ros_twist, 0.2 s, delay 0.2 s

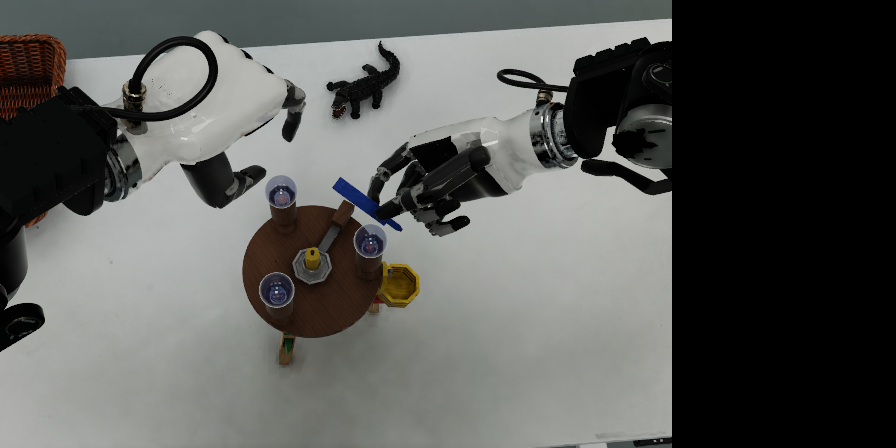R 361 -45 315, -24 96 14, 66 27 -70, 10, tips -65 121 165, -74 158 183, -68 118 134, -87 121 123, -107 124 112. L 379 36 398, -6 -42 -90, 72 -65 25, 29, tips 29 115 189, 31 179 200, 38 127 148, 59 132 142, 80 136 135. Camera 102 10 931, 37 -3 -93, -9 -100 0

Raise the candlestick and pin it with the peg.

right_twist: {linear: {x: 0.013, y: 0.051, z: 0.013}, angular: {x: 0.09, y: 0.10, z: -0.02}}
right_gripper: {position: 0.000}
right_thumb: {thumb_x: 0.000, thumb_y: 0.000, thumb_z: 0.000}
right_index: {index_x: 0.000, index_y: 0.000, index_z: 0.000}
right_middle: {middle_x: 0.000, middle_y: 0.000, middle_z: 0.000}
right_ring: {ring_x: 0.000, ring_y: 0.000, ring_z: 0.000}
right_little: {little_x: 0.000, little_y: 0.000, little_z: 0.000}
left_twist: {linear: {x: -0.002, y: -0.001, z: 0.000}, angular: {x: 0.00, y: 0.00, z: 0.00}}
left_gripper: {position: 0.028}
left_thumb: {thumb_x: 0.000, thumb_y: 0.000, thumb_z: 0.000}
left_index: {index_x: 0.000, index_y: 0.000, index_z: 0.000}
left_middle: {middle_x: 0.000, middle_y: 0.000, middle_z: 0.000}
left_ring: {ring_x: 0.000, ring_y: 0.000, ring_z: 0.000}
left_little: {little_x: 0.000, little_y: 0.000, little_z: 0.000}
